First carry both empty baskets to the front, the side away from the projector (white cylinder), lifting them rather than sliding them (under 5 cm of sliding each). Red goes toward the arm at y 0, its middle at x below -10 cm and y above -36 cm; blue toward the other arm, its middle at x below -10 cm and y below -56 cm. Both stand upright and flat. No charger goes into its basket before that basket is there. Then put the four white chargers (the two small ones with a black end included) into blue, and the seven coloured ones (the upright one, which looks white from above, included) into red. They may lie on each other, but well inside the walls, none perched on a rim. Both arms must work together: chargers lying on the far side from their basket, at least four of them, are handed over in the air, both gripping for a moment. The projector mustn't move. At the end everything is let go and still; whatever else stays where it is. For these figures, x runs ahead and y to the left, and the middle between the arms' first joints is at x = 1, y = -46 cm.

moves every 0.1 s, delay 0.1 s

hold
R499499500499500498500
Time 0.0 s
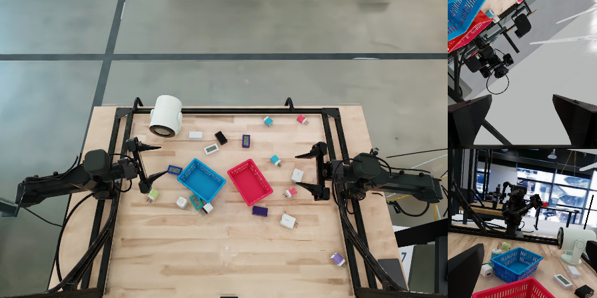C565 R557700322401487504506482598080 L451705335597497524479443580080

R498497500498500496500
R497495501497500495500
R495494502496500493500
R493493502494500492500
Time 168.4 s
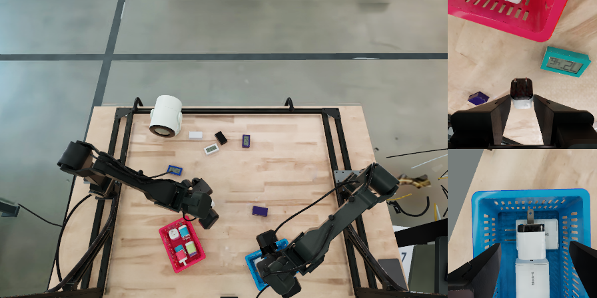C565 R535736253469594488462499593053 L488740306550586511438526574028

L508473506473496479490
L504469507475498479490
L501469508478500480490
L498472507483501482490
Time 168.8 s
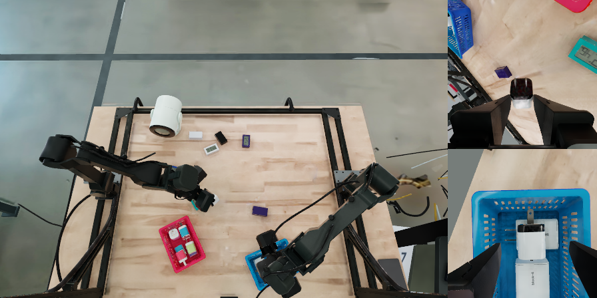C565 R535736253469594488462499593053 L490729309572568486447566553028

L496477504488502486490
L496485502493501491490
L498494501497501496490
hold
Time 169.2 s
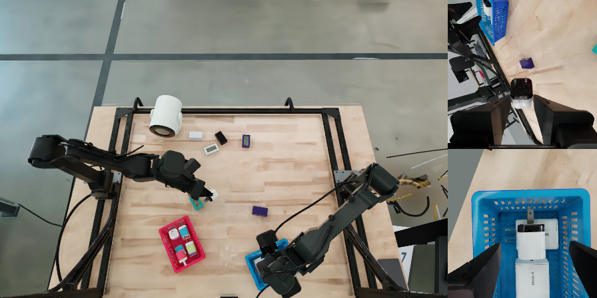C565 R535736253469594488462499593053 L490722311582552476460581542028

hold
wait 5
R498500502
R493499505499498502500
R485497511498496504500
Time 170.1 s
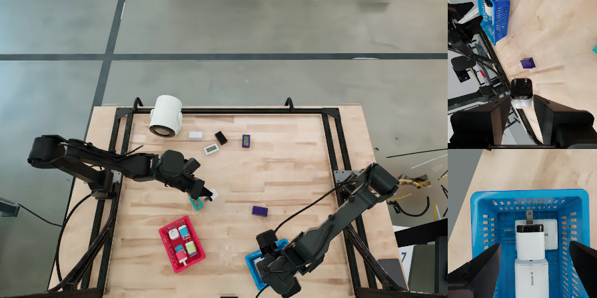C565 R534736253468594488462499592053 L489721311582552475461582542028

R478495517497494507500
R472493523498493509500
R468491529498491512500
R465489536499490515500
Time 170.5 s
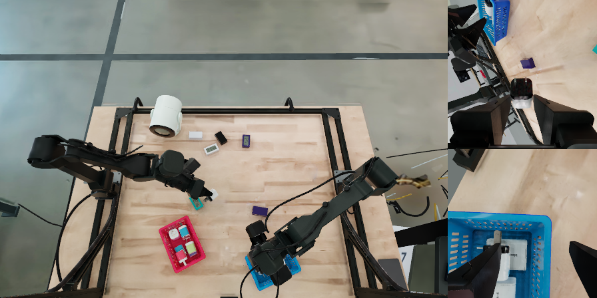C565 R525735261460590482454498589053 L489721311582552475461582542028

R465488542501490517500
R467485545503491519500
R470483549505491520500
R474482551507491520500
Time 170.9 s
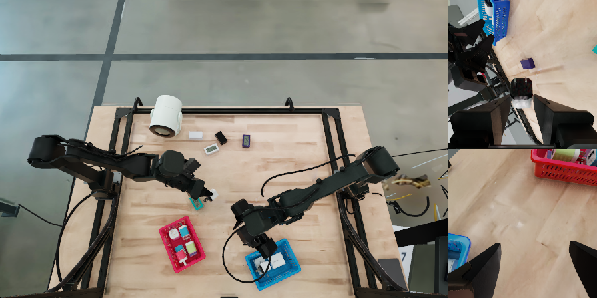C565 R512730278443579476444485582053 L489722311582552475461582542028

R478481552509492521500
R483481551511493520500
R488482548512495518500
R492484542511496516500
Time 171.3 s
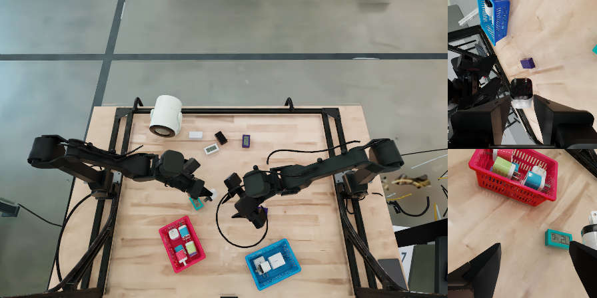C565 R503723299426563477443460572053 L489722311582552475461582542028

R495486534510497513500
R497489526508498510500
R499494514505499506500
R500498506
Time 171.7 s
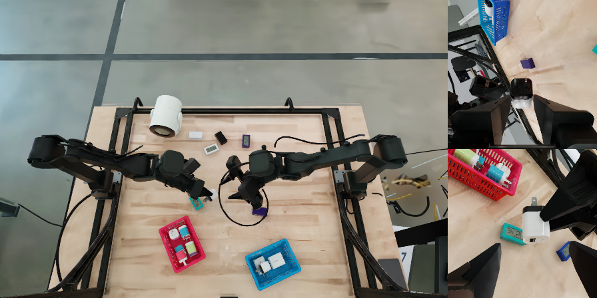C565 R501719312417553481449443564053 L489722311582552475461582542028

hold
hold
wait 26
R495502499
R491505498
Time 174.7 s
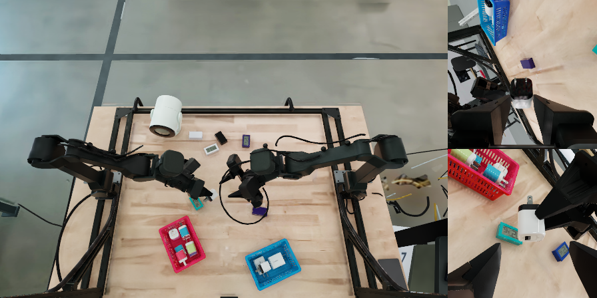C565 R501718313417552481449441563053 L489722311582552475461582542028

R493503499
R494503498
R492504498
R492504499
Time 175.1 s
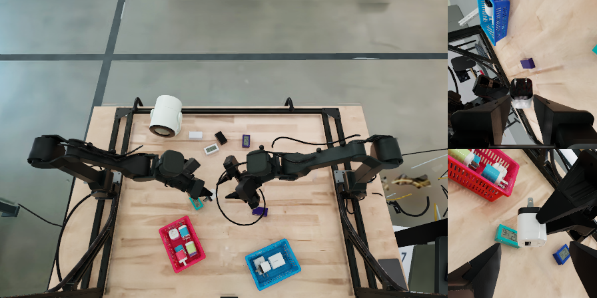C565 R498720312417552481449441563053 L489722311582552475461582542028

R493504499
R493504499
R493504499
R495503499
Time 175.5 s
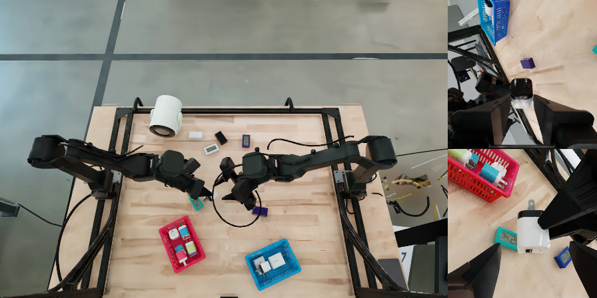C565 R495722311417552481449441563053 L489722311582552475461582542028

R495502499
R495502499
R495503499
R495502499
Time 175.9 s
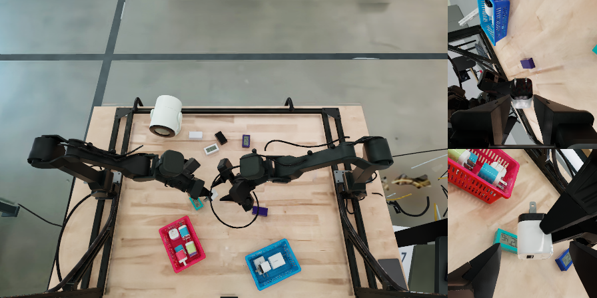C565 R493723311417552481449441563053 L489722311582552475461582542028

R495502500
R497502500
R497502500
R496502500
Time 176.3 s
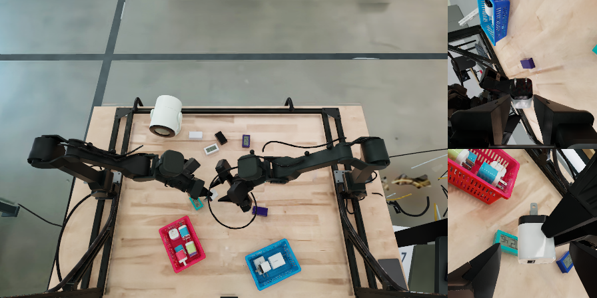C565 R492724311417552481449441563053 L489722311582552475461582542028

R495502500
R495503499
R495503499
R496502500
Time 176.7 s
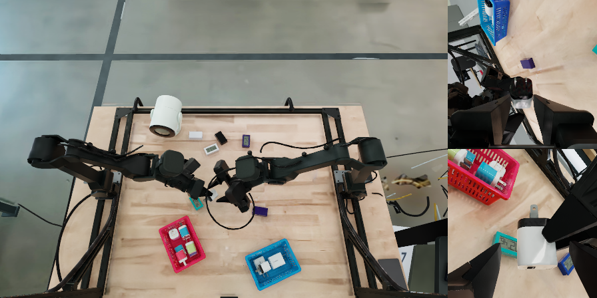C565 R490725310417552481449441563053 L489722311582552475461582542028

R498501500500500500460
R499500500500500500460
R499500500500500500460
R499500500500500500473
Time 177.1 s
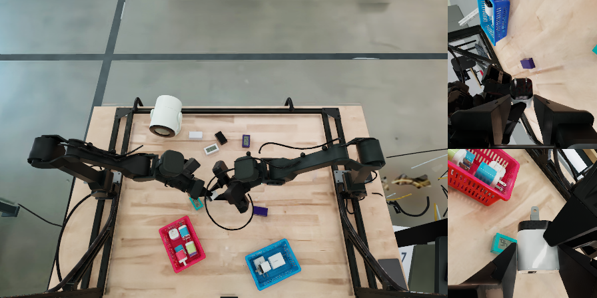C565 R490725310417552481449441563028 L489722311582552475461582542028

R499500500500500500473
R499500500500500500473
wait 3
L500500500500499500526
L500499500500500500526
L495496501500500500523
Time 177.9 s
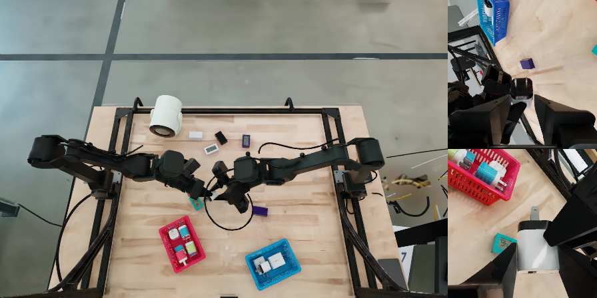C565 R489725310417552481449441563028 L489721311582552475461582542039

L490494503500500500505
L481490504
L474486506
L471483507
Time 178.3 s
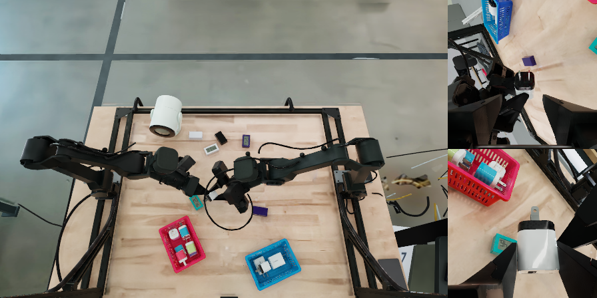C565 R489725310417552481449441563028 L485717313582551475461582542053

L471483507
L482491504
L494499501
L499502500
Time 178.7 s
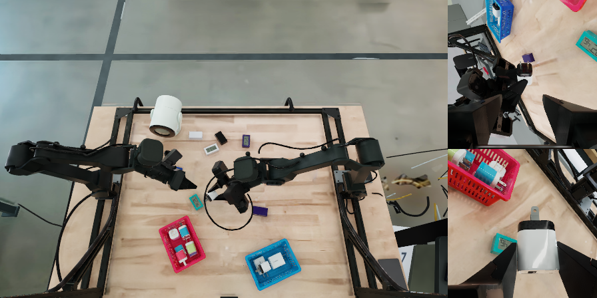C565 R489725310417552481449441563028 L476712315582551475461582541053

hold
hold
hold
hold
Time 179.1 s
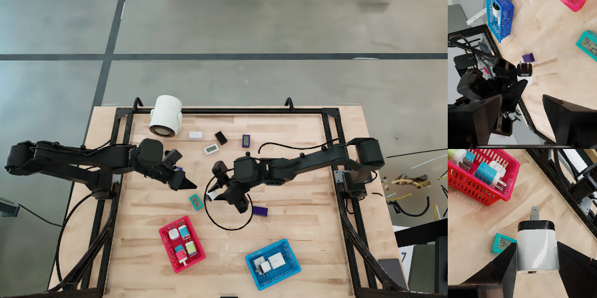C565 R489725310417552481449441563028 L476712315582551475461582541053

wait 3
R502500497499501500490
R505502490497501498490
R510503479494502495490
R516504469492502493490
R522505461490503492490
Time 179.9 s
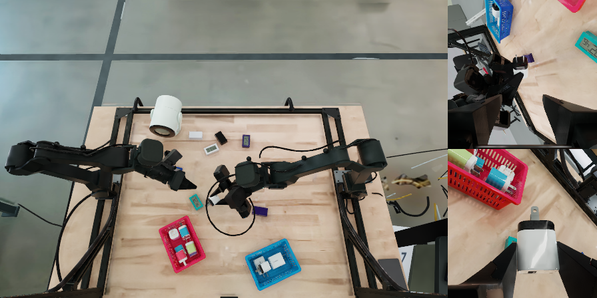C565 R492726304419555480448447567028 L476712315582552475461582541053

R527506456489504490490
R533507453488505489490
R539508453488506488490
R544508453489506487490
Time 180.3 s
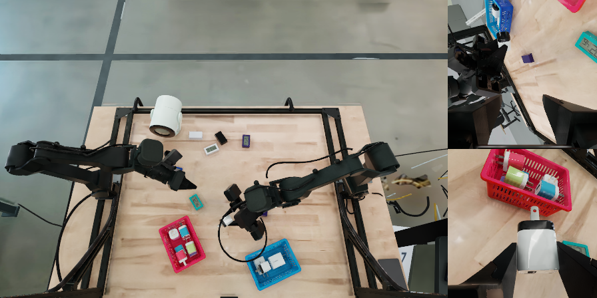C565 R504729286426563476446465576028 L476712315582552475461582541053

R546507457490507487490
R548508462491508488490
R549508467492508489490
R548507472493508490490
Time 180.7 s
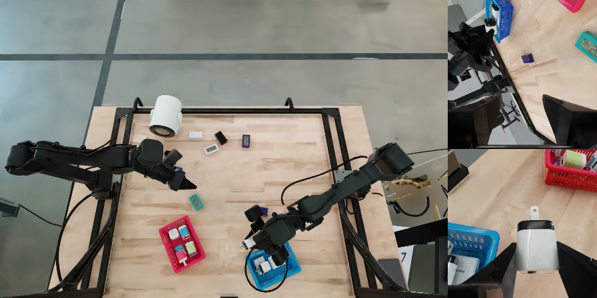C565 R523731269435572475450484585028 L476712315582552475461582541053

R545506478494507492490
R541504482495507493490
R536504487496506494490
R529502491497505496490
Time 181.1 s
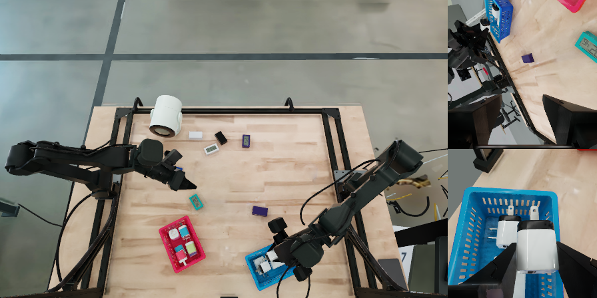C565 R541733260441577476458495591028 L476712315582552475461582541053

R521502495498504497490
R512501497499502498490
R504499499
hold
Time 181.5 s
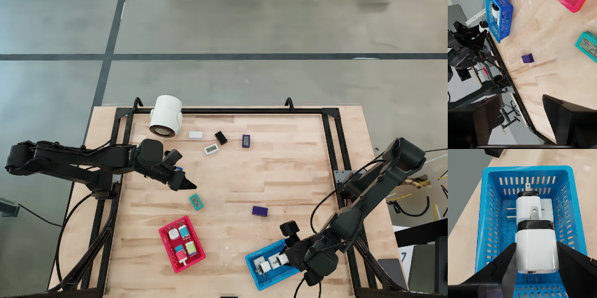C565 R548734258443579477462499593028 L476712315582552475461582541053

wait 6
R500505500
R500511499
R500515500
R500515500
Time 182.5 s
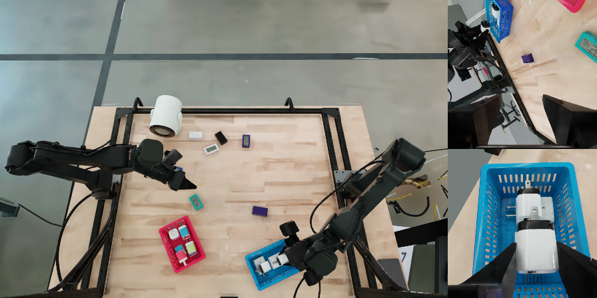C565 R548736258442578477462499593028 L476712315582552475461582541053

R500515500
R500515500
R501510500
R501509500
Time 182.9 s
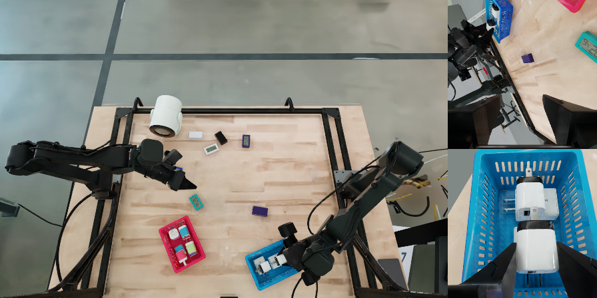C565 R548741258442578477462499593028 L476712315582552475461582541053

R500510500
R500510500
R500505500500500500514
R500502500500500500510
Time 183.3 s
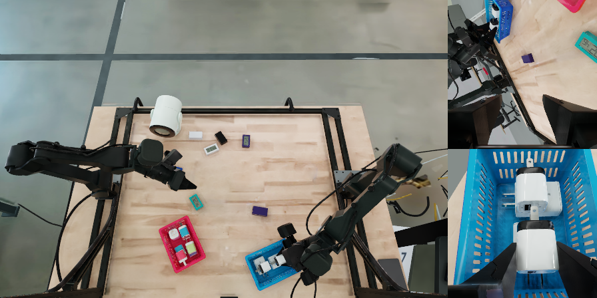C565 R548745258442578477462499593028 L476712315582552475461582541053

R500497500500500500508
R501492501
R500488500
R500489500
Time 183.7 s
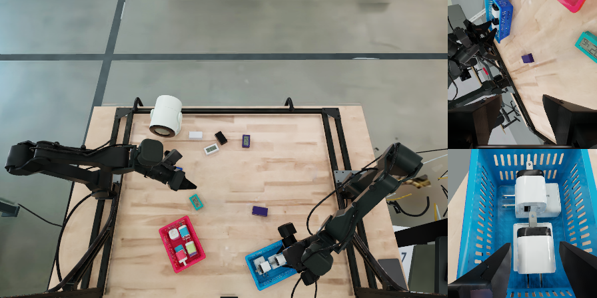C565 R548743258442578477462499593037 L476712315582552475461582541053

R500489500
R500489500
R500488500500500500517
R500489500500500500517
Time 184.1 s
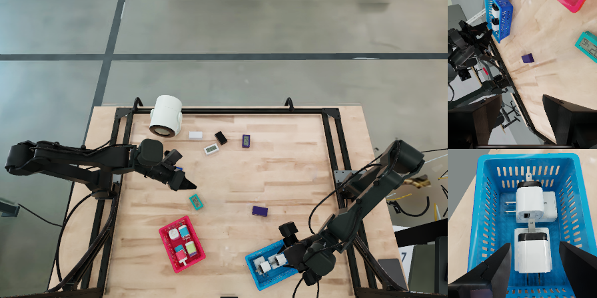C565 R548738258442578477462499593040 L476712315582552475461582541053

R500493500500500500512
R500498500
hold
hold
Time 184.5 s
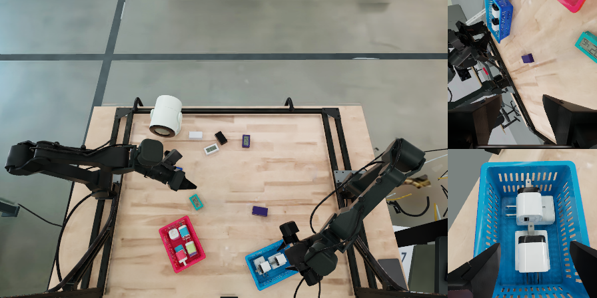C565 R548736258442578477462499593054 L476712315582552475461582541053

hold
R495493504498502502500
R481474516493508506500
R466449533488514512500
R458427551484519518500
R462414565483522523500
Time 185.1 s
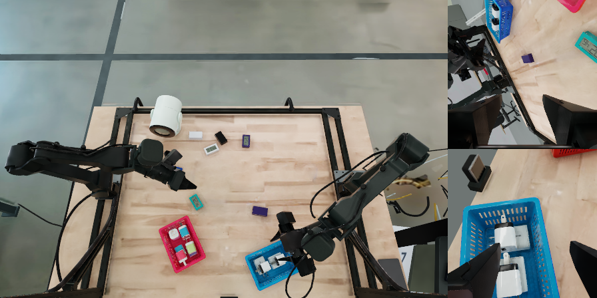C565 R538722267430568477475506597054 L476712315582552475461582541053

R473412574484523525500
R488419572487521524500
R499434561491517520500
R503459538495510512500
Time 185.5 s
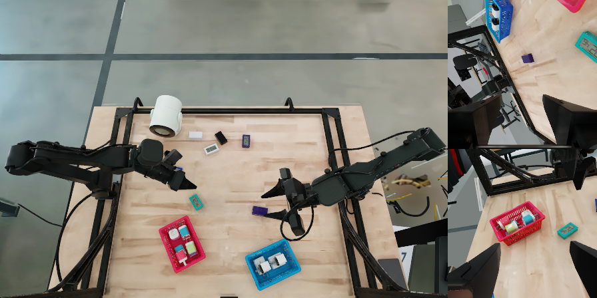C565 R528689294408538491500522598054 L476712315582552475461582541053

R502483516498504505500
R500496503
hold
hold
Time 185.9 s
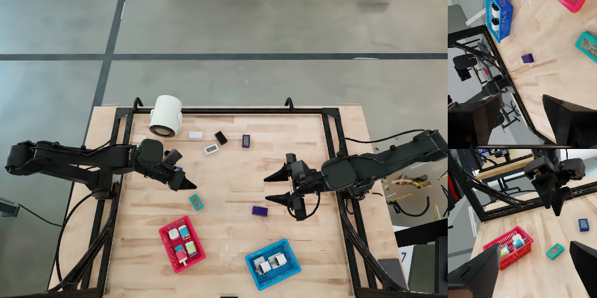C565 R529682301405530497504525597054 L476712315582552475461582541053

hold
hold
hold
hold
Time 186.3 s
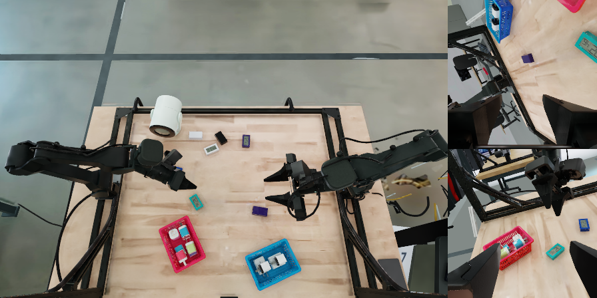C565 R529682301405530496504525597054 L476712315582552475461582541053

hold
hold
hold
hold
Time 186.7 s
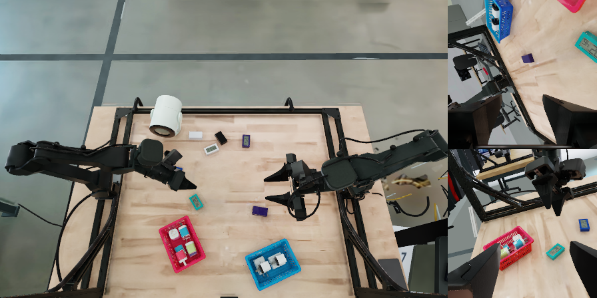C565 R529682301405530496504525597054 L476712315582552475461582541053

hold
hold
hold
hold
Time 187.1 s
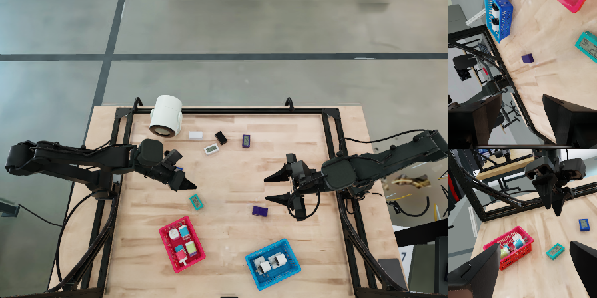C565 R528682301405530496504525597054 L476712315582552475461582541053

done
